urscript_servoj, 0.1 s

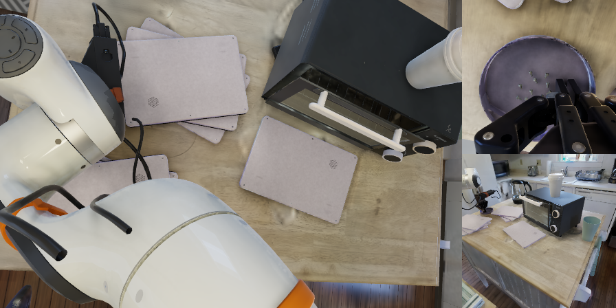R joints 15 43 15 -96 -16 138 -59, 593 329 16, 1 0 -100, -99 -13 -1, 8. Camera 454 202 735, 7 -26 -96, -3 -97 26
servoj([0.2648, 0.7542, 0.2700, -1.6806, -0.2770, 2.3999, -1.0242])
rq_move(233)

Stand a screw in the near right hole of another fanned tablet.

servoj([0.2636, 0.7496, 0.2697, -1.6920, -0.2785, 2.4061, -1.0237])
rq_move(231)
